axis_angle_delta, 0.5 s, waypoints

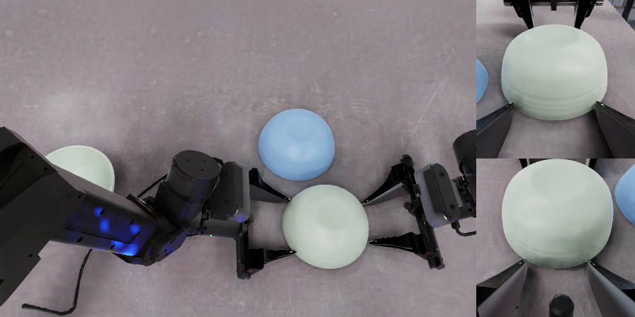R 307 -195 11, -7 76 -65, 100 9 -1, 61. L 294 -58 9, 8 -91 -40, -100 -9 1, 83. Camera 79 4 604, 49 3 -87, 5 -100 0

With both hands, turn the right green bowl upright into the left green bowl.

right position: -0.2 1.2 0.3; rotation: 0.96 0.20 0.19 2.5; gripper: 6.0
left position: -0.1 -1.9 3.2; rotation: 0.79 0.32 0.53 1.2; gripper: 8.2
